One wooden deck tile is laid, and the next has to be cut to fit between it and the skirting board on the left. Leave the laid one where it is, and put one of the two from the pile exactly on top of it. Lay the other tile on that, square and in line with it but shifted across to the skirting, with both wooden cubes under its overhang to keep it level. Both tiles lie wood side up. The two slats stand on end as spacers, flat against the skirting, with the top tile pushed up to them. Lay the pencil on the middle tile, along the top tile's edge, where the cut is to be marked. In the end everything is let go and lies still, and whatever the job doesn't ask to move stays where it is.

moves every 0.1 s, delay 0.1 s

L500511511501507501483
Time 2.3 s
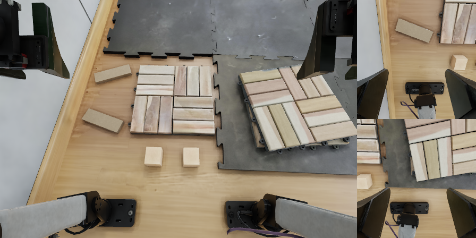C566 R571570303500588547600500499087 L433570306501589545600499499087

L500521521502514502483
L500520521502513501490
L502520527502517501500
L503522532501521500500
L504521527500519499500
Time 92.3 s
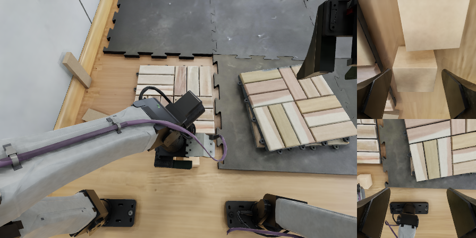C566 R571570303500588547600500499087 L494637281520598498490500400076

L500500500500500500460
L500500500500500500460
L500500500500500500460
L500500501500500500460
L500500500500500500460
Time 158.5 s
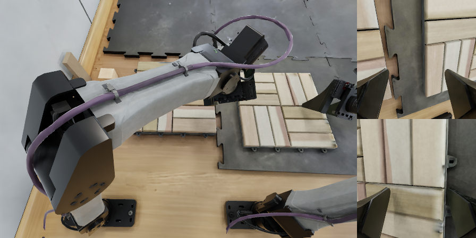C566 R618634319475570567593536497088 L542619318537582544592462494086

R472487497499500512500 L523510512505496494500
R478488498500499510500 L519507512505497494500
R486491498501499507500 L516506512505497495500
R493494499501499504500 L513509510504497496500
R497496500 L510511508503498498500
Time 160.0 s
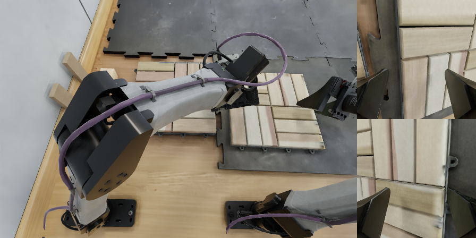C566 R610631318467568566588547496088 L548629319539580546591458496086

R503499502 L504503504
R502499501 L502503502
R502499501
R503499502
R502499502
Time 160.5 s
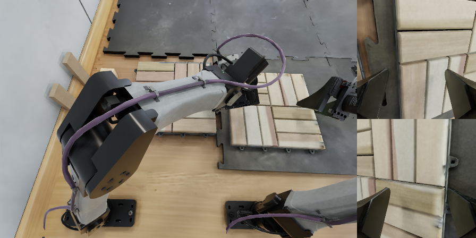C566 R610631318467568566588547496088 L550630321540578548590457496086

R502499501
R502499501
R502499502
R502499503 L502501502
R501499505501501499500 L505503504
R500499506 L508504507
R500498508 L511503509501501500500
R499498507 L515495509
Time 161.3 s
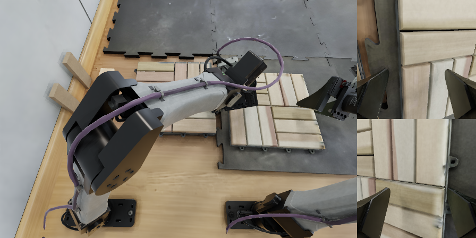C566 R610631318467567566588547497088 L550633321538579547591458496086

R498499507 L516493507
R497500506 L516492504
R497500505 L516491503
R498502504 L511491503
R498502503 L511490502
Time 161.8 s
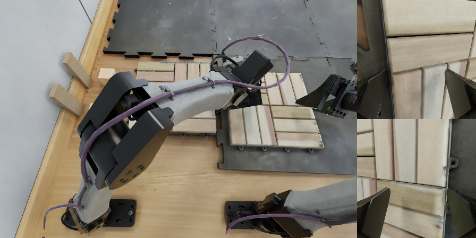C566 R609630319467567566589546497088 L553633322537579548591459496086

R498503502 L511490502501501497500
R498503502 L511490502501501496500
R498503502 L511490502501501496500
R499503502 L511490502500501496500
R499502502 L511490502500501496500
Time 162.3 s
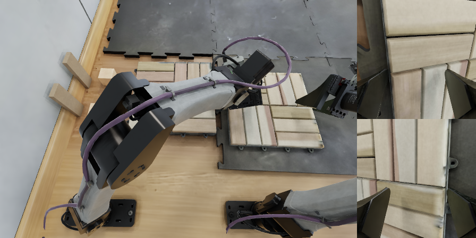C566 R609630319468567567589546496088 L553633322537580548592460496086

R498503502 L511490502501501496500
R498503501 L510490502502501496500
R498503501 L509490503502501496500
R498503500 L509490503502501495500
R498502500 L509490503502501496500
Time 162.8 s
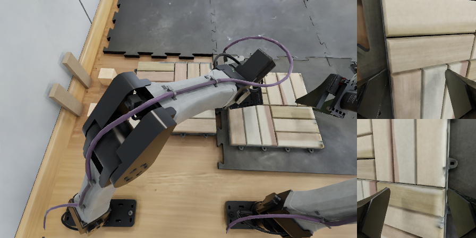C566 R609630320469567567589545495088 L553634322536580547592461496087

R498502500 L509488503502501496500
R498502500 L509485503502501496500
R498502499 L508486502502501496500
R498502496 L508487501502501496500
R498503496498501503500 L507487501502501496500
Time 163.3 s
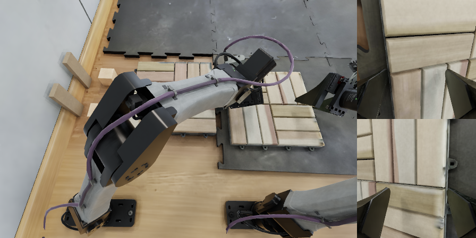C566 R610630321470567568590544497088 L553633323536580548592461496087

R498502496498501503500 L507487501502501496500
R498502496498501503500 L507487501502501496500
R498502496498501503500 L507487501502501496500
R498502496498501503500 L507487501501501496500
R498502496498501503500 L507487501501501496500
R498502496498501502500 L507488501501501496500
R498502496 L507489501501501496500
R497502497 L506490500501501496500
R497502497 L506490500501501496500
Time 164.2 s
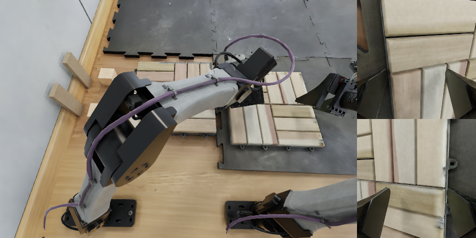C566 R610630321470567568590544496088 L554633323536580548592461496087

R497502497 L506490500501501496500
R497502497 L506491500501501496500
R493502497498500504500 L510487500501502495500
R489502496498500506500 L514483499502502493500
R490502496498500506500 L514479499502502493500
R490502496498500506500 L513477499502502493500
R490502496498500506500 L513473499501502493500
R489502497498500506500 L513472499501502493500
R488502497498499506500 L513474498501502494500
R488502497498499506500 L512478498501502494500
R488502498498499506500 L512480498501502493500
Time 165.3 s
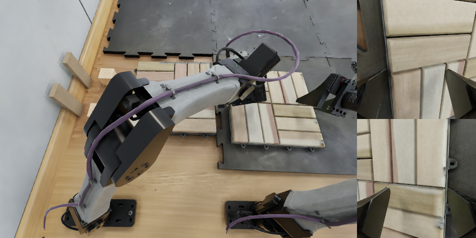C566 R610630320470567568590544496088 L554630323536580548592461496087

R489502498498499505500 L510484498501502494500
R490502498498499504500 L508486498501502495500
R492502498498499503500 L507488498501501495500
R493502499499500503500 L505490499501501496500
R493502499499500503500 L505490499501501496500
R493502499499499503500 L505490499501501496500
R493502499499499503500 L505489499501501496500
R493502499499500503500 L505489499501501496500
R493502499499500503500 L505490499501501496500
R493502499499500503500 L505490499501501496500
R493502499499499503500 L505489499501501496500
R493502499499500503500 L505490499501501496500
R493502499499500503500 L505490499501501496500
R493502499499499503500 L505490499501501496500
R493502499499500503500 L505490499501501496500
R493502499499500503500 L505490499501501496500
R493502499499499503500 L505489499501501496500
R489502498498499505500 L509486498501502494500
R484502497498499507500 L513482497502502493500
R480501496497498509500 L516478496502503491500
R476501496497498511500 L520474496502503490500
R474501496497498511500 L518471496502503490500
R472500497497498511500 L516467497502503490500
R470499498497498512500 L514464497502503490500
R468499498497498513500 L512462497502503490500
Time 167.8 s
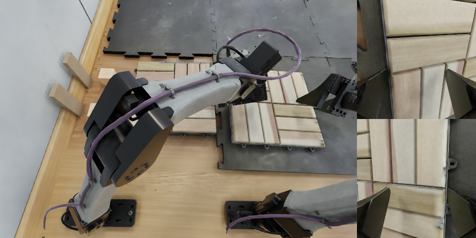C566 R611630320470567568590544496088 L554629323536580548592461496087

R466498499497498513500 L510462497502503490500
R463497499497498514500 L509464497501503491500
R461496500497497515500 L507468498501503492500
R459495500497497515500 L505472497500503493500
R458494501497496516500 L504475496500504494500
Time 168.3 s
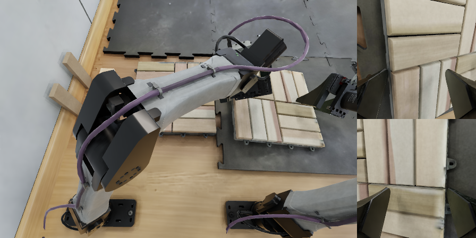C566 R610630321471567568589545494088 L554620324539577550590457496087

R457493501497496517500 L503478494499504495500
R457492502497496517500 L503480493498504496500
R457491502498496517500 L503483491497504497500
R454490505499495517500 L498487490497504497500
R450490507499495516500 L493493489496505498500
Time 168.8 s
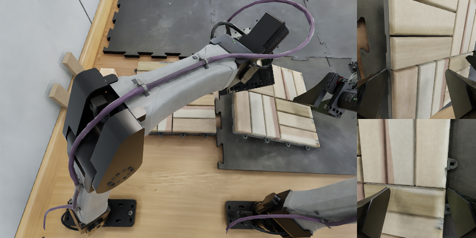C566 R608630321469567567587549492088 L553612327541575552589455495087

R446490509500495515500 L488497489496505499500
R445488510501495515500 L485505488495505500500
R446485511502495514500 L483515485493505502500
R450484513503494511500 L483522484492505502500
R500500500500500500500 L500500500500500500500
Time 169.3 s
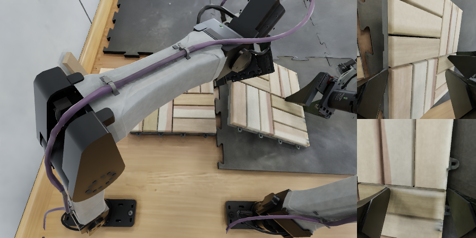C566 R601631321465567565584554490088 L549603329546570555586450492087

R500500500500500500500 L500500500500500500500
R508499498 L505501497
R508499500 L501512495
R512500503502499496500 L486528495495499509500
R515500505502500493500 L470543501492495516500
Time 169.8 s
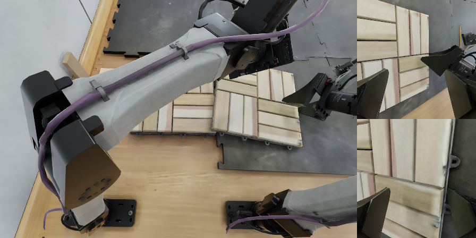C566 R598631320460566564580559489088 L558591328560557556576438483087

R515501505502499493500 L465548503491493518500
R515500505502499493500 L463550504491493519500
R515500505502499493500 L464550503491493519500
R514501505503500493500 L467549500491494519500
R514501505503500492500 L472545495491496518500
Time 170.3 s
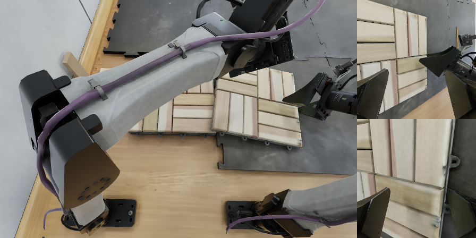C566 R598631320459566563579560489088 L557592329558558557577438485087

R513501505503500492500 L480537492493498515500
R512500505503500493500 L486529491494499511500
R512500505503500493500 L490524493495500508500
R512500505502500493500 L495516494496500505500
R511500505502501494500 L499509496497501503500
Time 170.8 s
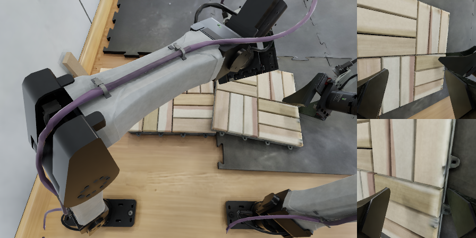C566 R598631320459566563580559490088 L551599329549566556584446490087

R510500504502501495500 L501506498
R508500503501501496500 L502504499
R505500502 L503498500
R503500501 L503494500
L504493500
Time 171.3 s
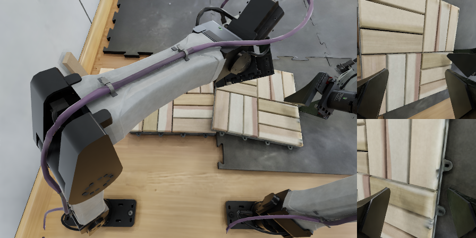C566 R600631321462567564583556490088 L550603328546570554586450491087

L503493501
L503493501
L503493501
L503494500
L502496500
L501497500
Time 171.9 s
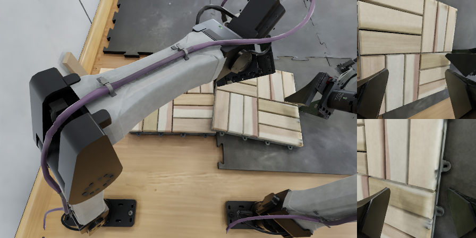C566 R600631321463567564583555490088 L550602328547570554586449491087

L501498500
R505496499 L487501500
R511492498499501501500 L472503501499500498500
R513491497 L463505501
R508494493493504504500 L456499502500499497500
R501499490487507507500 L458490503502500494500
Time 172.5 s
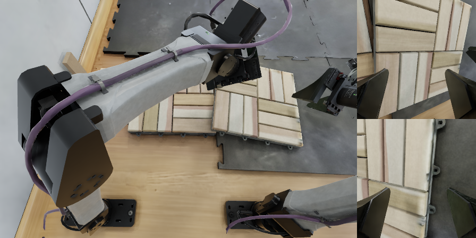C566 R606627323467566567585552490088 L542608328545573552587451494087

R498501490485509508500 L464489500502501494500
R497501491483511509500 L464492500502502494500
R495501491481513510500 L462496499501502495500
R494502491482513510500 L464498497501502496500
R494502490481514510500 L462498497501502495500
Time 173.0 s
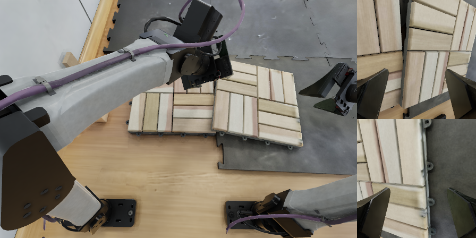C566 R610625322471573562581553475087 L525609330546572552586448497087

R492503491481515510500 L462497497501503495500
R492503492482514509500 L464498496501503495500
R492503492482515508500 L463498497501503496500
R493503492481516508500 L463499495501503496500
R493504493483515507500 L467499494501503496500
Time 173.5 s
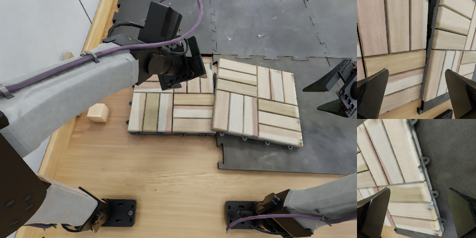C566 R611623321477580555572552454087 L509611331547572551584446499087

R494505493482516507500 L465499494501503496500
R494506492482517507500 L464500494501504496500
R495506493483515506500 L469500494500504496500
R495506492483516506500 L467501493500504496500
R496506492483518506500 L466502491500504497500
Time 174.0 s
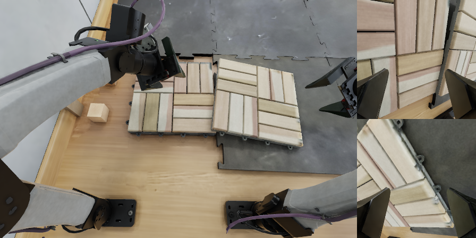C566 R612622320483587547560547435087 L494612333548572550583444501087

R495507492484516505500 L470502489499504497500
R496508492484517505500 L468502488499504497500
R497508492483518504500 L466504486498504497500
R497508493485516504500 L470506484497504497500
R497509492484517503500 L468507484496504497500
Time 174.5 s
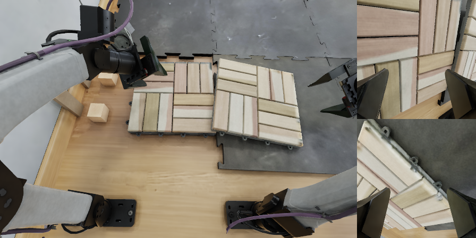C566 R614622320489592538544539419087 L479613335549570551581442501087

R497510492484519503500 L468507483496505497500
R497510492485517503500 L471507483495504497500
R498510492485519502500 L475512484495504497500
R499509492484519501500 L483516485495505497500
R498509492486517501500 L489517486495504496500
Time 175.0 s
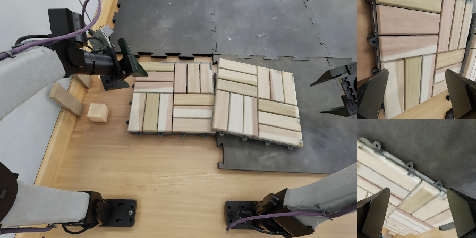C566 R616623320496595529527529408087 L465614335550570551581441501087

R499509492485519501500 L495521486494504496500
R500510490484520500500 L500522485495503497500
R499510491486517500500 L503521485495503497500
R499510490486519499500 L503518486495502497500
R499511490485521499500 L503512490496502497500
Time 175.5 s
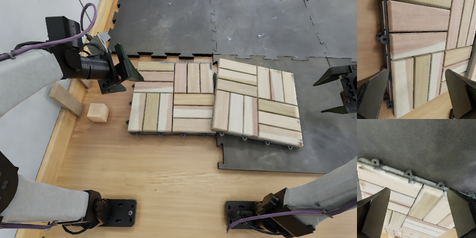C566 R618624320502598520508520402087 L462619334551571549581441501087

R500512491486519499500 L503510491497502497500
R499514491487516499500 L503510491497501497500
R497516489488513499500 L503509491497501497500
R497516489489512499500 L502508492497501497500
R496514490490509500500 L501505495
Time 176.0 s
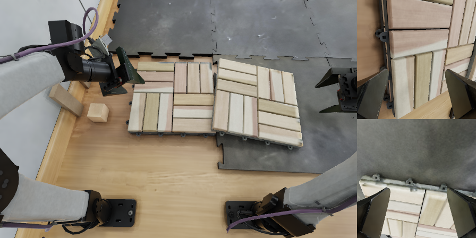C566 R620626319508599511489512401087 L463620332552571547580440501087

R495513490491506501500 L500502497
R494512490492504501500 L501501498
R493509491493502501500
R493508491493502501500
R492508491493501502500
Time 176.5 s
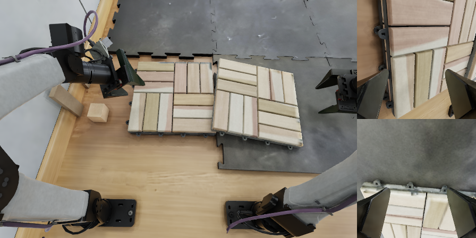C566 R621628319510599509484510402087 L463621332554570546579439501087

R493508491493501502500
R494507492495501502500
R496504494497500501500
R498502496
R498501497
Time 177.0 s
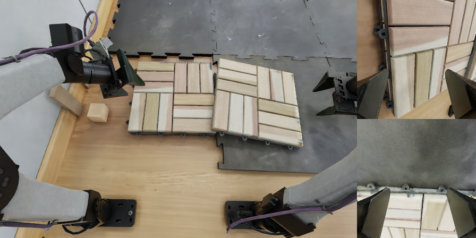C566 R619629318509600504483505402087 L463621331554570546579439501087

R498501497
R498500498
hold
hold
R500498501
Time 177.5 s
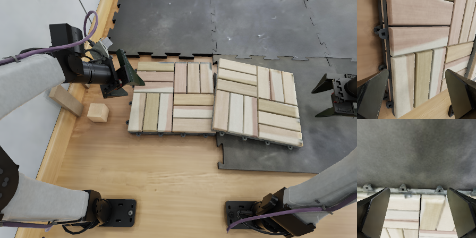C566 R619630317508600502483504402087 L463621331554570546579439501087

R500498501
R500498501
R500498501
R500498501
R501498501
R501498501
R499504502 L499503500
R497510502 L499506500
R496515504 L499507500
R498516507 L499508501
R497511510504501498500 L499508502
R496506511504501497500 L498509502
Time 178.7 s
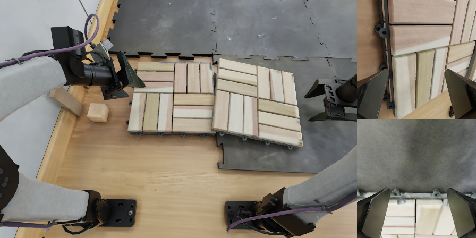C566 R615636315506600499484500401087 L463623331554570546579439501087

R492502512504502497500 L498507501
R490498512504502497500 L498505501
R486495513504502498500 L498503502
R483493514505502498500 L498503502
R480493514505502499500 L498503502
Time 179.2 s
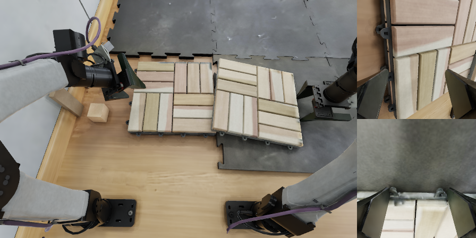C566 R610639316506600498486499401087 L463624331554570546579439501087

R471494515506500502500 L499503501
R463495517506498505500 L499502501
R456496517505497508500
R452496515505496510500
R450497513504497512500
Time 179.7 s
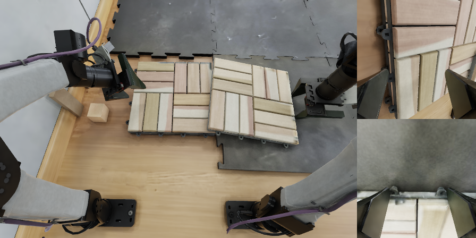C566 R605638319512599500485502401087 L463625331554571546579439501087

R448497512504497513500
R446498511503497513500
R445498510503497513500
R444498509503497513500
R444497509503497512500
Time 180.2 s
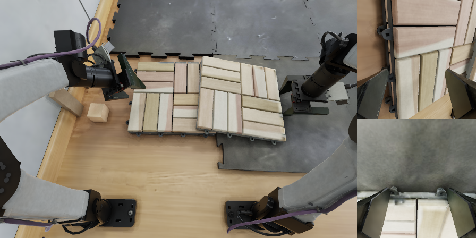C566 R595639322510599501488502401087 L463625331554571546579439501087

R444497508503498512500
R444497508502498512500
R445497508502498511500
R446497507502498511500
R447496506502499511500
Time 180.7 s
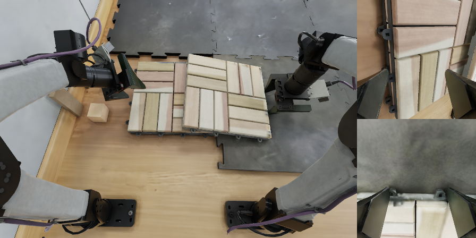C566 R582639324509600502492503400087 L463625331554571546579439501087

R447496505502499511500
R447496506502499511500
R455496505502500511500
R464496503502500511500
R471492502502501511500
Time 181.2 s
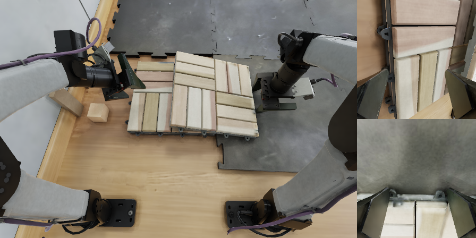C566 R572640326509600502494503400087 L463625331554571546579439501087

R474488502502501511500
R474484502502501511500
R474481502502501511500
R474477502502500511500
R474475503502500511500
R475474503501500511500
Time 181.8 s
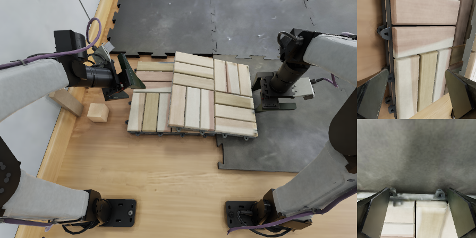C566 R572638325509600502493503400087 L463625331554571546579439501087

R475474503501500511500
R466478504502499511500 L501485501
R457481505502499511500 L502470501
R454484506502498510500 L503461502
R450486506502498510500 L502452497501501504500
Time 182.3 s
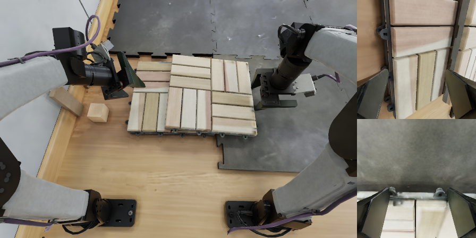C566 R568634326508600502494503400087 L462623332554571546579439501087

R449488505501499510500 L501448489501502507500
R456490504501500510500 L500454486500502508500
R455491505501500510500 L495465478501504515500
R455491505501501509500 L490478470500506521500
R451492506501501508500 L485484463499507526500
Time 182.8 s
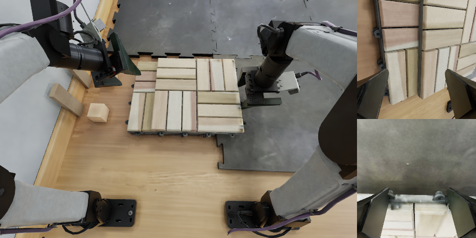C566 R556633327506600503497503400087 L462609331550573546583445498087

R447492507501500508500 L482483463500508528500
R447493507500500509500 L479481464501509530500
R449494507500501510500 L478482464501510531500
R450497507499502511500 L477482463500510531500
R450500507499502512500 L476483463499510531500
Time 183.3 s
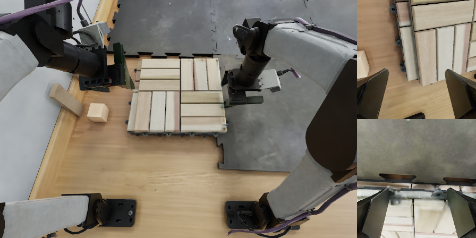C566 R542631328505600505500505400087 L457605320531585542595471487087

R447502507498502513500 L474482463498510531500
R445502507498501514500 L473481464498510531500
R444501508499501514500 L478483472499507524500
R442501508499501515500 L483486481500504516500
R444501508499501515500 L487488488501501510500
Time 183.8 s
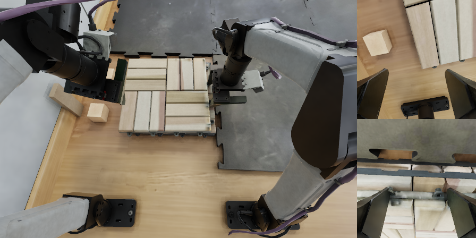C566 R529632328500600504500504400087 L452602310511592537597498474087

R447502508499501514500 L490489492501501508500
R451501508499501514500 L492488493502500506500
R460501508499501512500 L493488493502500506500
R462502508500501512500 L495489495502500504500
R464502508500501511500 L497492497
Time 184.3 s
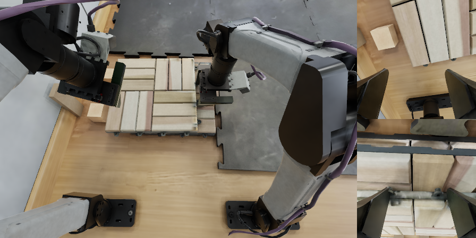C566 R519632328496600504500504400087 L450601308506593537596504474087

R464501508500501511500 L499497498
R464502508500501510500
R464502509500501510500
R464502509500501510500
R465502509500501510500
